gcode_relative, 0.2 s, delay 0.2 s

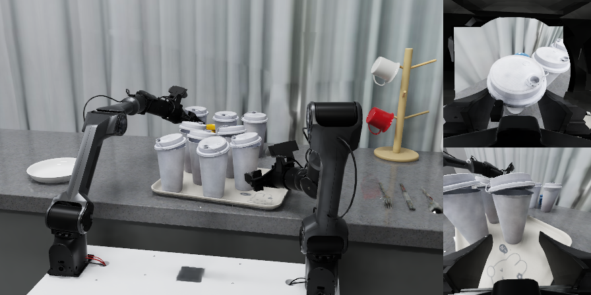R 276 -138 67, 73 66 -20, 67 -74 3, 89. L 617 136 118, 67 -59 -45, -66 -75 0, 76. Camera -910 -228 513, 94 16 -30, 17 -99 0

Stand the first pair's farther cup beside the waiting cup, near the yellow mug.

T1 G91 G1 X6.8 Y6.6 Z-1.6 A0.1 B0.6 C1.3 S90.4
T2 G91 G1 X0.0 Y0.0 Z0.0 A0.0 B0.0 C0.0 S73.0
